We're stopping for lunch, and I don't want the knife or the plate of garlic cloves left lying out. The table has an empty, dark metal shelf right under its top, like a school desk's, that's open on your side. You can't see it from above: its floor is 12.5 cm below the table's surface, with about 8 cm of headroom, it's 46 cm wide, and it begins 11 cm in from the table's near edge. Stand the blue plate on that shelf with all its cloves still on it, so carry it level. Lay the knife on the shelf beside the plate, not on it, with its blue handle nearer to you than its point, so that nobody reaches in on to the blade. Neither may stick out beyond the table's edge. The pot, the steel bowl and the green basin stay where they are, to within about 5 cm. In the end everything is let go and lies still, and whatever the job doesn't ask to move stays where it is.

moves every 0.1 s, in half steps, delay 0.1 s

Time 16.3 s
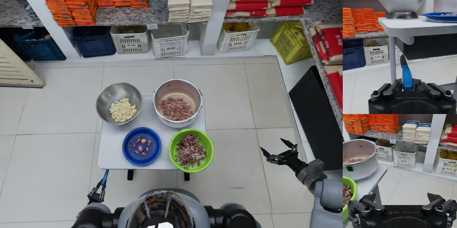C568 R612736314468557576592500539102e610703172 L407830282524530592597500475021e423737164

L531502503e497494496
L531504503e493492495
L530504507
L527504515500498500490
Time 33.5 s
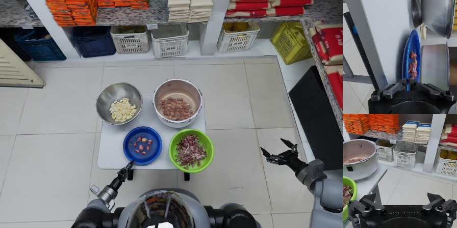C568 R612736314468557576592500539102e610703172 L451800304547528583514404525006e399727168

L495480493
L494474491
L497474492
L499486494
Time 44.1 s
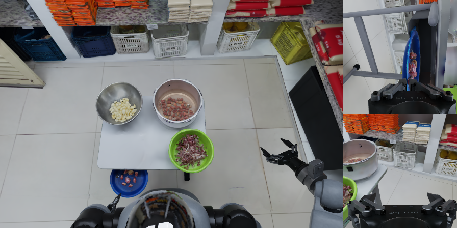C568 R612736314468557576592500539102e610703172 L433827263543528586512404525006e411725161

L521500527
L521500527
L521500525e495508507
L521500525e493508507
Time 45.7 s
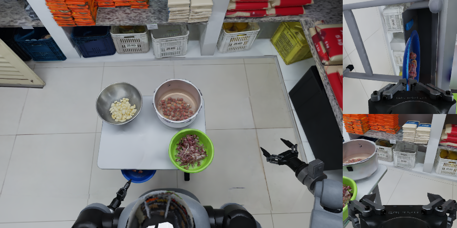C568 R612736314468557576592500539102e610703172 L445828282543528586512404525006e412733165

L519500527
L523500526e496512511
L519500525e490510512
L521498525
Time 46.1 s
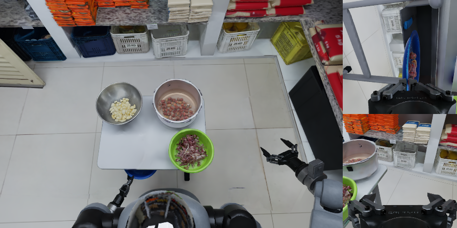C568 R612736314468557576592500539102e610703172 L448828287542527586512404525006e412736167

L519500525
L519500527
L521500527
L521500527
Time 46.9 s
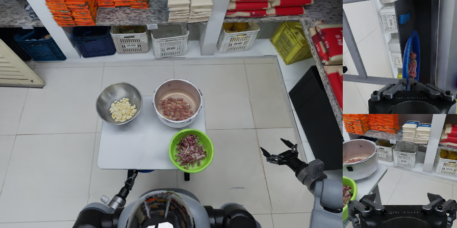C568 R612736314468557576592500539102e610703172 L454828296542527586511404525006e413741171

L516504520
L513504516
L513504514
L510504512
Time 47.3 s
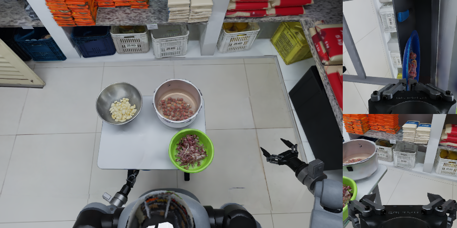C568 R612736314468557576592500539102e610703172 L456829300542527586511404524006e413743173

L510504510e492506512
L510506510e488506512
L510506508
L508506509
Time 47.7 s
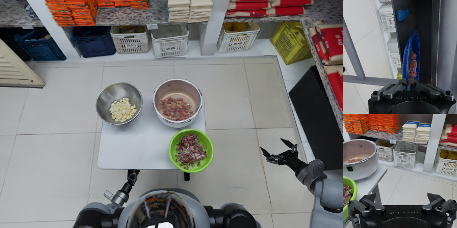C568 R612736314468557576592500539102e610703172 L458829302542527586511404524006e412744175

L506506509
L508506509
L509506506
L507506507
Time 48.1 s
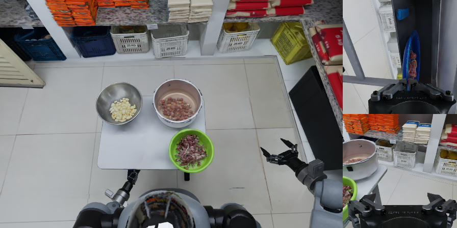C568 R612736314468557576592500539102e610703172 L459830304542527586511404524006e412746176

L508506509
L508506509
L509506506e492506510
L507506507e490504510
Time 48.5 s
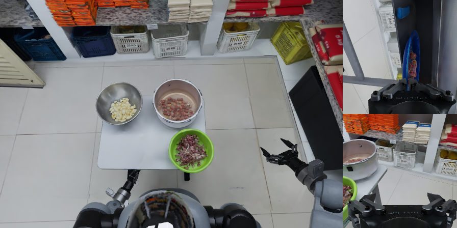C568 R612736314468557576592500539102e610703172 L459830305542527587511404524006e412747177

L507506507
L505506505
L505504503
L504502501
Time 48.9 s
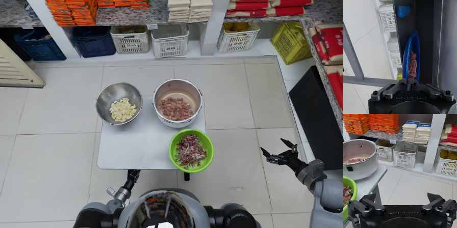C568 R612736314468557576592500539102e610703172 L460831306542527586511404524006e411748178

hold
hold
hold
hold
hold
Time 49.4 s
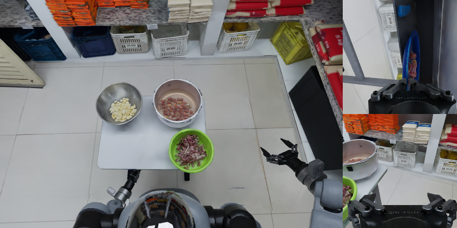C568 R612736314468557576592500539102e610703172 L461831306542527586511404524006e412748179

hold
L500502500500498500514
L500502500500498500508
L500502498500500500505
hold
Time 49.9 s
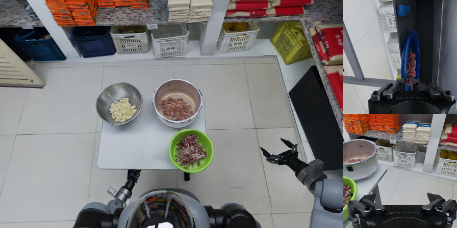C568 R612736314468557576592500539102e610703172 L461831307542527587511404524014e412748179

hold
hold
L500498502504500499500
L503498506509500496500
L503500508515500493500
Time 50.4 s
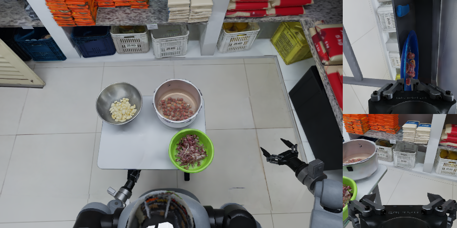C568 R612736314468557576592500539102e610703172 L461831307542524587511403522014e412749179

L506500509519500491500
L507504515515498491500
L510506523509498494500
L513502526509500494500e502524534
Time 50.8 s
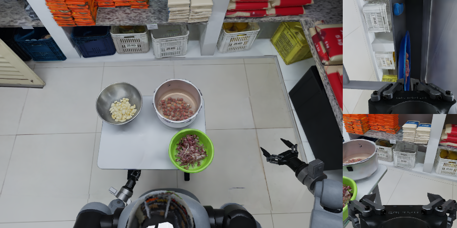C568 R612736314468557576592500539102e610703172 L462830310543512589505401511014e415754184

L507502515508500497500e492514526
L506504513
L509504517
L511500527
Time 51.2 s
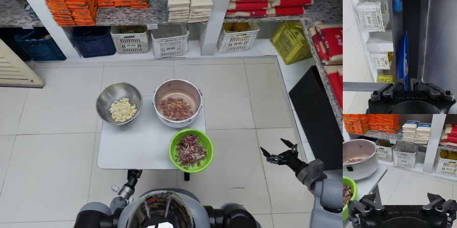C568 R612736314468557576592500539102e610703172 L464830313543507590503400507014e415757189

L512500522
L509500517502500498500
L509500515e493508518
L509502515e491506516
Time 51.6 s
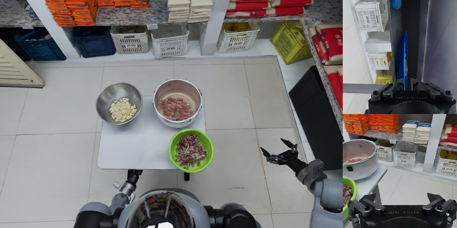C568 R612736314468557576592500539102e610703172 L466830318543506590502400506014e416759192

L508502513
L506502513
L504500511
L506500511
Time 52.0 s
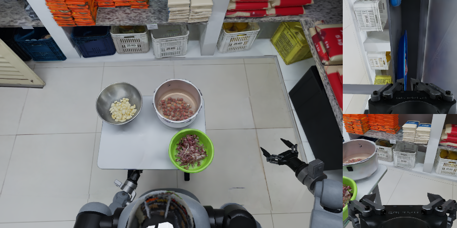C568 R612736314468557576592500539102e610703172 L467830320544506590502400505014e415760194

L506500509
L506500511e492504512
L506502509e490502514
L503502506
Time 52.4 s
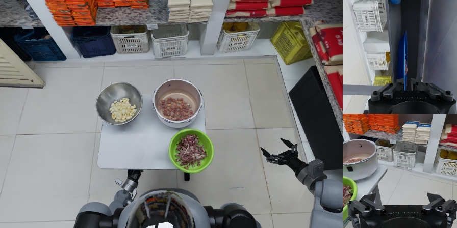C568 R612736314468557576592500539102e610703172 L468830322543506590502400505014e415761196

L503502506
L503502508
L504500509
L504500509
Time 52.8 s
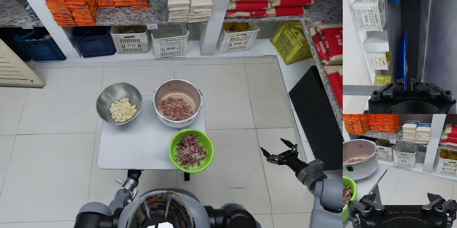C568 R612736314468557576592500539102e610703172 L469830324544506590502400505014e414761197

L506500509
L506500509
L505502507e492504514
L503502506e490502512
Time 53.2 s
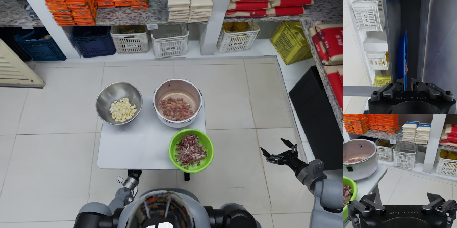C568 R612736314468557576592500539102e610703172 L470830325543506590502400505014e414761198

hold
hold
hold
L494502489
L490502477
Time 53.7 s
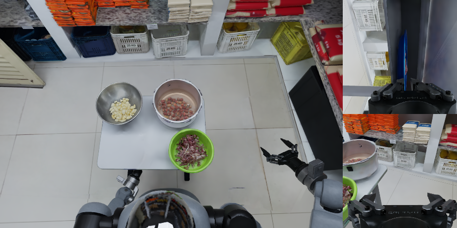C568 R612736314468557576592500539102e610703172 L470830326544506590502400505014e413761199

L490502475
L488500478
L486496476
L485500472
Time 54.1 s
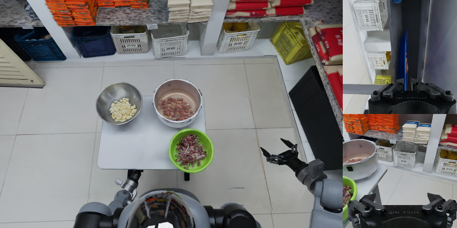C568 R612736314468557576592500539102e610703172 L468831320544506590502400506014e412760197

L485498474
L483498475
L489498482
L491498481500498500540
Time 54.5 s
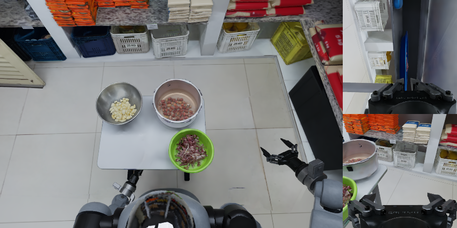C568 R612736314468557576592500539102e610703172 L465831316544506590502400506014e410758194

L488494478500498500540
L485496472498500502535
L483494475498500502516
L486494476500500500506
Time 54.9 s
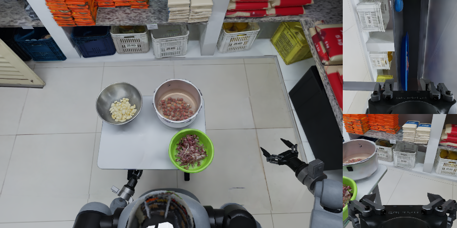C568 R612736314468557576592500539102e610703172 L463830310543507590503400507058e408755190

L485494474498498500500
L485496474
L488496476
L486492478498500500500
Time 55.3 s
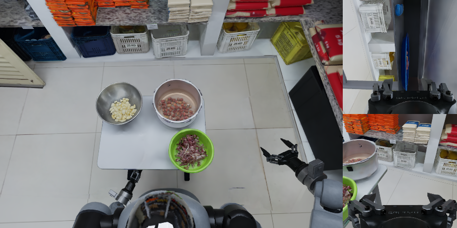C568 R612736314468557576592500539102e610703172 L461830305543508590503400508059e406752187

L483492475496500503500
L485492474
L487492474496498501500
L486492476494498501500
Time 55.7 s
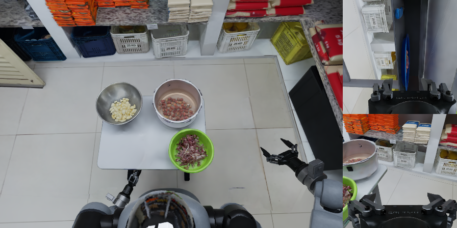C568 R612736314468557576592500539102e610703172 L458829300543511590504401510059e404748183

L487492474
L486490476496500503500
L485492474
L486492476496500503500e500478478
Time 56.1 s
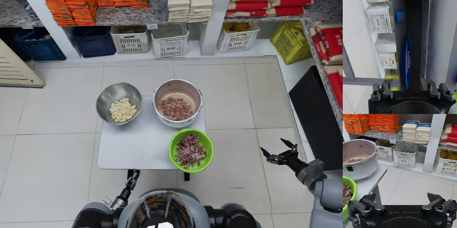C568 R612736314468557576592500539102e610703172 L455828295542515589506401514059e402743180

L488492478e502480477
L491492481496498501500
L493494483
L491494483
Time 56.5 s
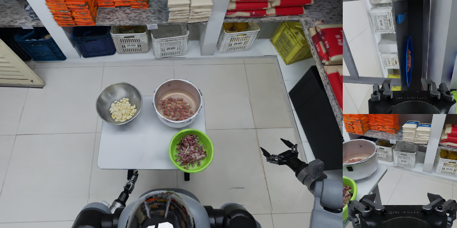C568 R612736314468557576592500539102e610703172 L453827291542517589507402516059e401740177

L489494486498500502500
L490496488
L492494489498498500500
L494494489
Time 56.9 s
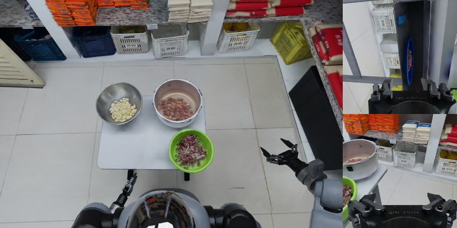C568 R612736314468557576592500539102e610703172 L452826288542519589508402517059e400737175

L494496491498500502500
L493496493
L495496495
L497498492
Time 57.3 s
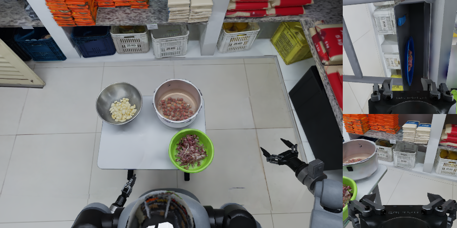C568 R612736314468557576592500539102e610703172 L451826286541520589508402518059e400735174

L495496493498500500500
L494496491
L494496491
L494496491
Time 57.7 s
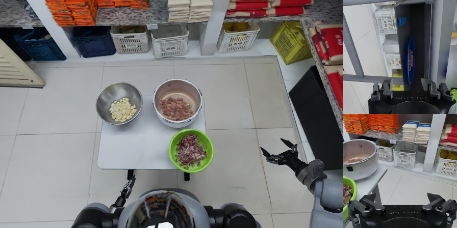C568 R612736314468557576592500539102e610703172 L450825284541521589509402519059e399734173

L493496493498498500500
L495496493
L495496493
L495498493
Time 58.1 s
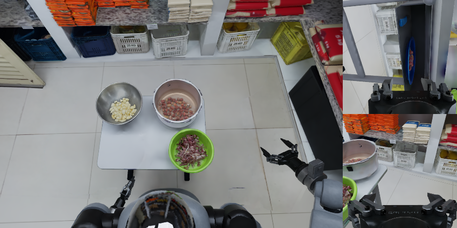C568 R612736314468557576592500539102e610703172 L449825283541522589509403521059e399732172

L495498497
hold
hold
hold
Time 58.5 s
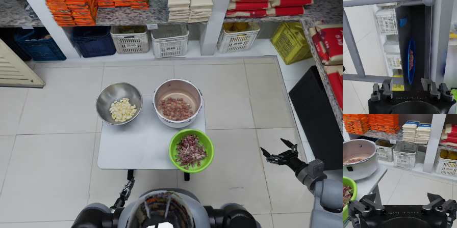C568 R612736314468557576592500539102e610703172 L449825282541522589508402520059e399732172

hold
hold
hold
hold
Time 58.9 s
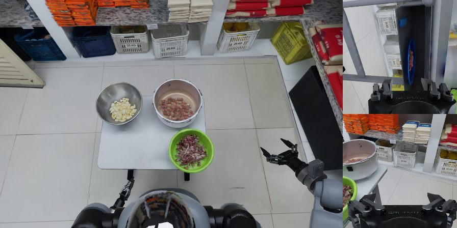C568 R612736314468557576592500539102e610703172 L449825282541522589509402520059e399732172

hold
hold
hold
hold
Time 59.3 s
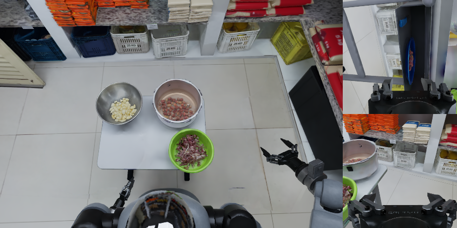C568 R612736314468557576592500539102e610703172 L449825282541522589509402520059e399732172

hold
hold
hold
hold
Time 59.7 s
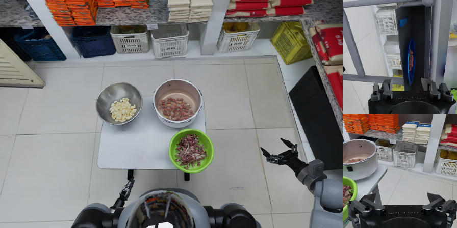C568 R612736314468557576592500539102e610703172 L449825282541522589509402520059e399732172

done
